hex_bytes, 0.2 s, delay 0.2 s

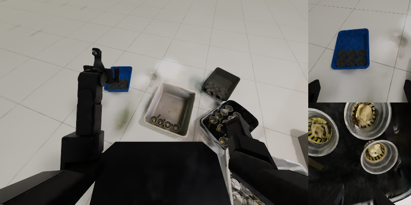R 498 719 152, 2 99 -14, 22 -14 -96, 33. L -243 358 390, -10 53 84, 99 14 3, 99. Base. Camera 833, 0 87 50, 100 0 0

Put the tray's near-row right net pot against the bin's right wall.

7F67EF8348027DE811A8080080080080080080000D800800800
